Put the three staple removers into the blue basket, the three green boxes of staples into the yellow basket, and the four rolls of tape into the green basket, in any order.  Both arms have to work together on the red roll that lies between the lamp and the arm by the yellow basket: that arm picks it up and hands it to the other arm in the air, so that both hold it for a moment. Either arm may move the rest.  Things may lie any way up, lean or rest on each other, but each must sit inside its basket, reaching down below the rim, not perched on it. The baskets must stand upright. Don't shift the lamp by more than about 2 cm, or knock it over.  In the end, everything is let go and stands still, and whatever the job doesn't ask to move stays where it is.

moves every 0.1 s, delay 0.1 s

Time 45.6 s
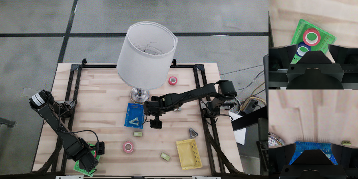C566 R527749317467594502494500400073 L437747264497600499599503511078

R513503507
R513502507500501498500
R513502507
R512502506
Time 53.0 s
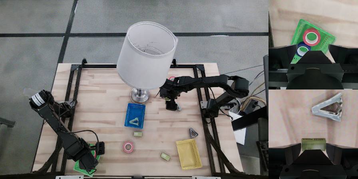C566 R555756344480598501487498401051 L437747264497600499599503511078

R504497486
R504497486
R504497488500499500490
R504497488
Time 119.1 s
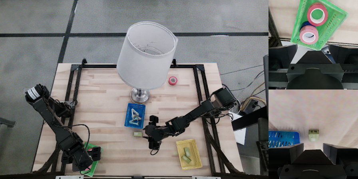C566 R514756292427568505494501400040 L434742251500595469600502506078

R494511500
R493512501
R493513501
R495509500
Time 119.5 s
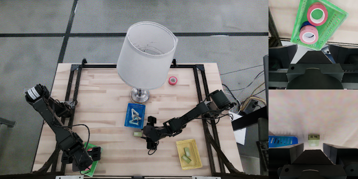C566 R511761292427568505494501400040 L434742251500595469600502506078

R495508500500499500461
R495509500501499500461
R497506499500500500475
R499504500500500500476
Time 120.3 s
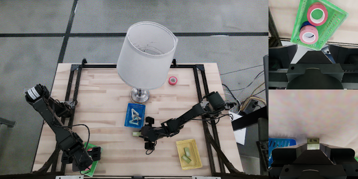C566 R508763292426567505494501400025 L434742251500595469600502506078

R505497500
R508493500
R508490499
R507486498
R505489499
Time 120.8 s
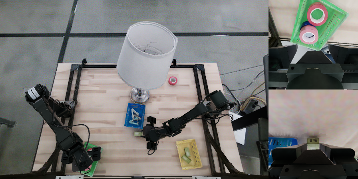C566 R511761292427568505495501400025 L434742251500595469600502506078

R505490498
R506488497
R504491497
R501497499
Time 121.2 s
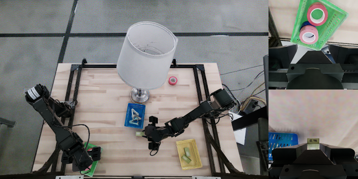C566 R514757291427568505495502400025 L434742251500595469600502506078

hold
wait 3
R505498498
R510497496500499499490
R513496495500498498490
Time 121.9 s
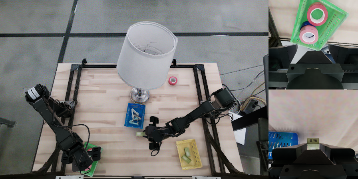C566 R515756290427568505495501400025 L434742251500595469600502506078

R513495495500498498490
R514495495501498498490
R514496495500498497490
R511496496
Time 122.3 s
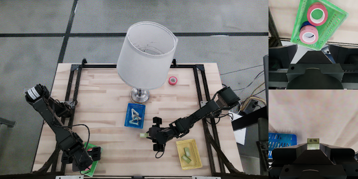C566 R520754288429570503498502400025 L434742251500595469600502506078

R511496496500499498490
R513495496500498498490
R514495495500498498490
R514496495500498498490
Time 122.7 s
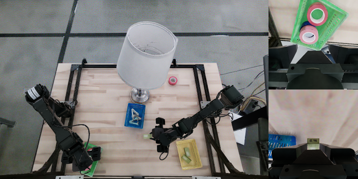C566 R525753287431573502500502400025 L434742251500595469600502506078

R512496495500498498490
R512496496501498497490
R513496496501499497490
R514495495500499498490
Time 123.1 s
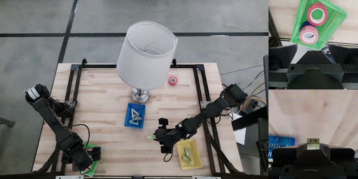C566 R530751285434575501502503400025 L434742251500595469600502506078

R514495495500498498490
R512495495
R512496496500498498490
R513496496500498497490
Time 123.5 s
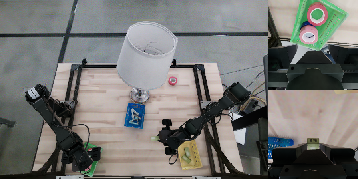C566 R535749283436577500504503400025 L434742251500595469600502506078

R514496496500498497490
R514495495500498497490
R512495495
R512495495500499498490
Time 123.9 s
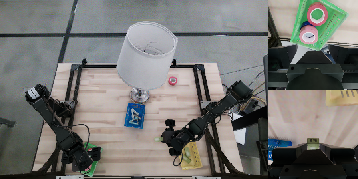C566 R541748282439579498507503400025 L434742251500595469600502506078

R513496495500498498490
R513495495500498498490
R513495495500498498490
R512495495500498498490
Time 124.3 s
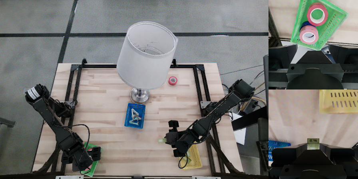C566 R546746280442581497509503401025 L434742251500595469600502506078

R512495496500498498490
R513495495500498497490
R514496495500498497490
R514495494
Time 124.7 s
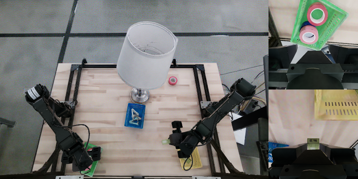C566 R551744278445583496512503401025 L434742251500595469600502506078

R512496496500499498490
R512496496500498498490
R513496496500498498490
R515496494500498497490
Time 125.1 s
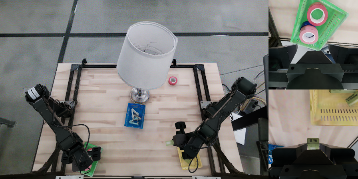C566 R556743276447585495514503401025 L434742251500595469600502506078

R514495495500499497490
R512496495500498498490
R512496495500498498490
R513496495500498498490
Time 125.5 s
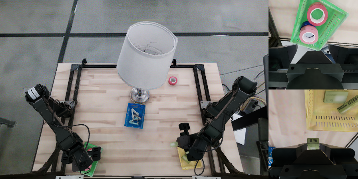C566 R561741274450587494517503401025 L434742251500595469600502506078

R514497495500498497490
R514497495500498498490
R513497495500499498490
R513498495500499498490
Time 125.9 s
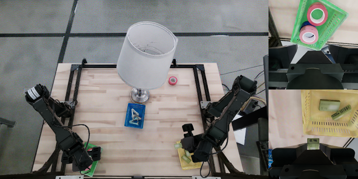C566 R567740272454588493519503402025 L434742251500595469600502506078

R513500495500498498490
R514500495500498497490
R514500495500498497490
R513500496
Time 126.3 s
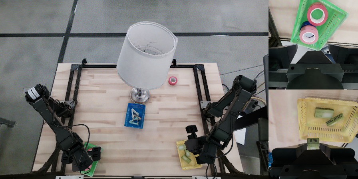C566 R572740271457590493522503402025 L434742251500595469600502506078

R510505496500499498490
R509510497500498498490
R508512497
R509512497500499498490
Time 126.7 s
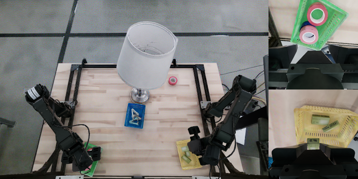C566 R576742269459591492523502403025 L434742251500595469600502506078

R506508498
R502509499
R501513499
R500515499
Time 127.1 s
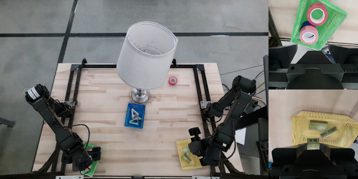C566 R578746269461592492524502403025 L434742251500595469600502506078

R500515500
R500513500
R500513500
R500515500
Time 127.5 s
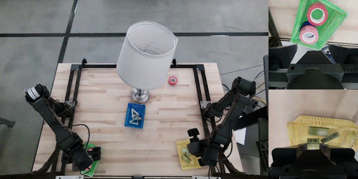C566 R578752268461592492524502403025 L434742251500595469600502506078

R500515500
R500510500
R500509500
R500511499
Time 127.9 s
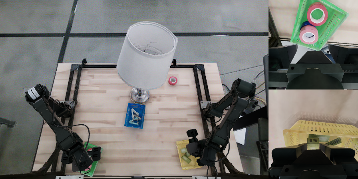C566 R578757269461592492524502403025 L434742251500595469600502506078

R500508500500499500514
R501504501501499499511
R502497501501499499509
R500488500
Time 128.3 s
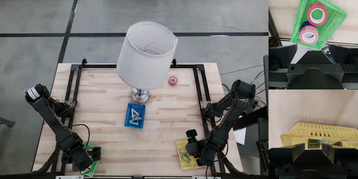C566 R578759269461592492524502403035 L434742251500595469600502506078

R500484500
R500484500
R500485500
R500485500
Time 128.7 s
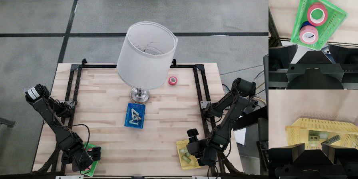C566 R578753269461592492524502403035 L434742251500595469600502506078

R500484500
R500488500
R500489501500500500540
R500487503500500500540
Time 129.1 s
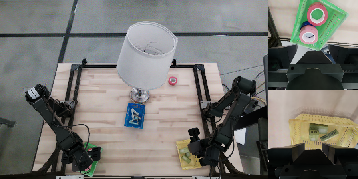C566 R578748269461592492524502403041 L434742251500595469600502506078

R499484504500500500532
R500491502500500500513
R500497501
hold
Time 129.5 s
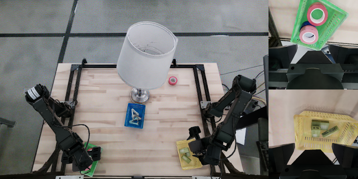C566 R578744270461592492524502403079 L434742251500595469600502506078

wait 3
R499500500
R496500502
R491501506500501499500
R486503511501502498500
R482503514502503498500
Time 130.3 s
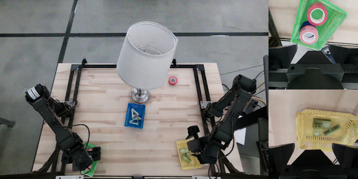C566 R576744271461592492523502403079 L434742251500595469600502506078

R479503517502504498500
R476503521502504498500
R474504526502505497500
R473505530502505497500
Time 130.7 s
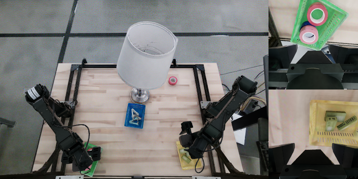C566 R567745279464593497518503402079 L434742251500595469600502506078

R472505534501505497500
R473505538501505497500
R474506543501506496500
R476506547500506497500
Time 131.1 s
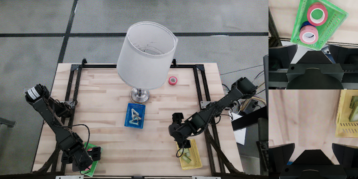C566 R556747293468595500510504401079 L434742251500595469600502506078

R478506551500506497500
R482506554500506497500
R486506556499506498500
R490505559498506499500
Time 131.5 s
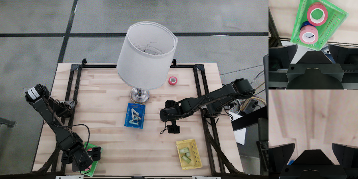C566 R549750313472596502501503400079 L434742251500595469600502506078

R496506560498506499500
R501507560499506499500
R504506559499506500500
R509506558499506501500
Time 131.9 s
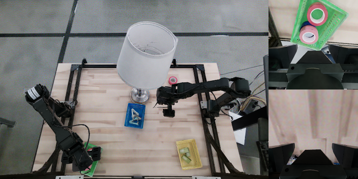C566 R547752337473596502492500400079 L434742251500595469600502506078

R513505557499506501500
R518505554499505501500
R520505550499505502500
R522504546500505502500
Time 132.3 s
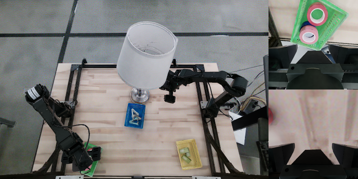C566 R553754359472596502484498401079 L434742251500595469600502506078

R524504542501505502500
R524504538501504502500
R523503532501504502500
R522503527500504502500
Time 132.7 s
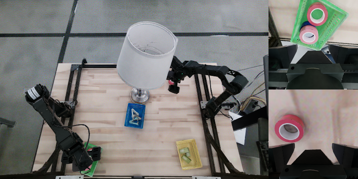C566 R563756375469595505478498403079 L434742251500595469600502506078

R520502522500503502500
R516502517
R511501512501501501500
R507501507
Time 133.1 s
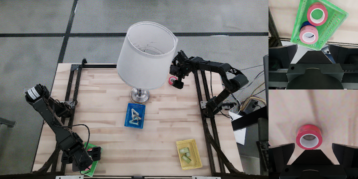C566 R570756383467594506474497403079 L434742251500595469600502506078

R503501503
hold
hold
hold
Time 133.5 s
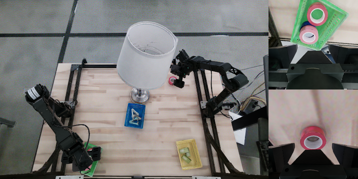C566 R571757384466594507473497404079 L434742251500595469600502506078

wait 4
R499504500
R499507501
R499512500
R498513500
R499510500
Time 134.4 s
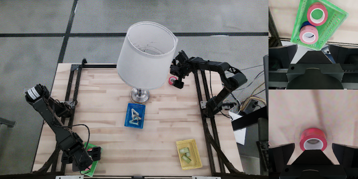C566 R571760384466594507474497404079 L434742251500595469600502506078

R498507500500500500460
R499508500500500500460
R499505500500500500460
R500502500500500499460
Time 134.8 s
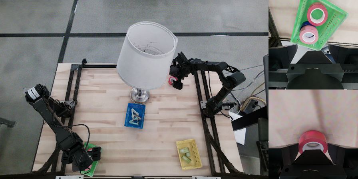C566 R570762384466594507474498403059 L434742251500595469600502506078

R500501500500501499460
R500501500500501500460
R501498499
R502494499
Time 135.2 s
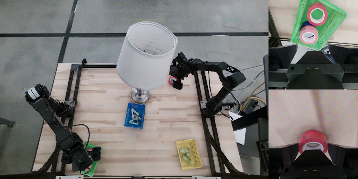C566 R570762384466594507474498404059 L434742251500595469600502506078

R500489498
R498487497
R497486496
R497489498
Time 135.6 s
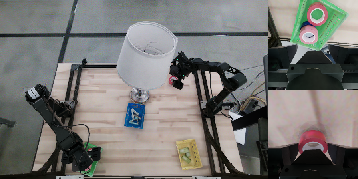C566 R570759383466594507474498404059 L434742251500595469600502506078

R495491496
R493490495
R495493496
R498497499
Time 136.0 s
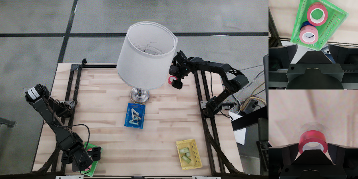C566 R568755381466594507474498404059 L434742251500595469600502506078

hold
hold
R496497497
R493495494501499501490
R491493491503497502490
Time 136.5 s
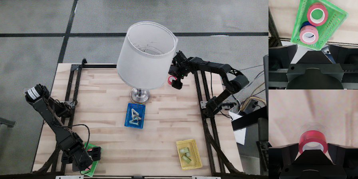C566 R567754380466594507474498404059 L434742251500595469600502506078

R491494490505496503490
R491494490506497503490
R491494490506497503490
R492494491504497502490
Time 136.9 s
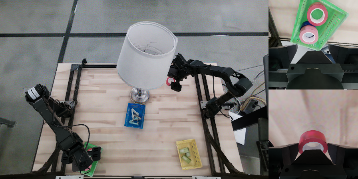C566 R563752377462592512478504402059 L434742251500595469600502506078

R493495490504496502490
R493495490506496503490
R492495489506496504490
R491494489506497504490
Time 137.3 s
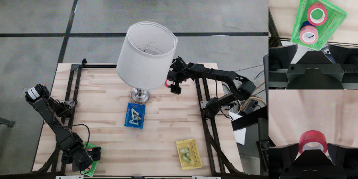C566 R560750373458589516483510402059 L434742251500595469600502506078

R492494489505497503490
R492495490505497503490
R493494490506496503490
R492495489506496503490
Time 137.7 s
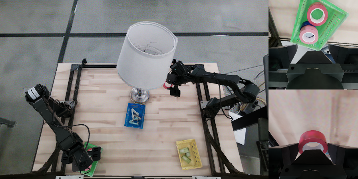C566 R557748369453586521487517402059 L434742251500595469600502506078

R492495489506496503490
R492495490506497503490
R492494490506496503490
R492494490506496503490
